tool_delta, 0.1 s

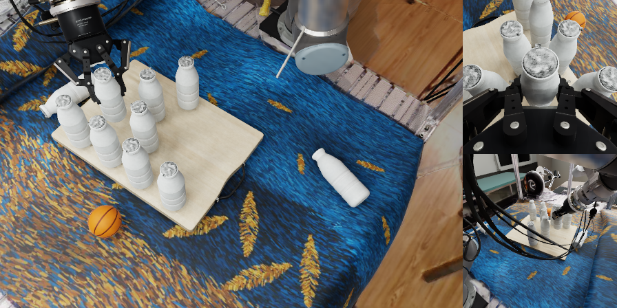R -203 629 487, 30 75 -59, -89 -1 -45, 44. Camera 765, 5 87 50, 100 -6 0

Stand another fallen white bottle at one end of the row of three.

R483500523500507501460
